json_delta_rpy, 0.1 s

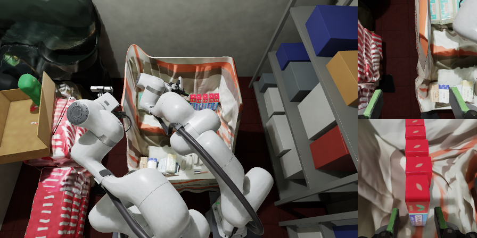R 624 -54 115, 1 -81 -58, -100 -2 1, 51. L 351 316 392, 47 0 -88, 0 -100 0, 88. Camera -135 39 1240, 48 -3 -88, -3 -100 1

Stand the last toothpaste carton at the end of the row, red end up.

{"right": {"position": {"x": -10.3, "y": -4.1, "z": 12.9}, "rotation": {"roll": 4.9, "pitch": 0.9, "yaw": 4.4}, "grip": 1.00}, "left": {"position": {"x": 4.5, "y": -13.2, "z": -9.3}, "rotation": {"roll": 0.1, "pitch": 0.3, "yaw": -1.4}, "grip": 0.57}}
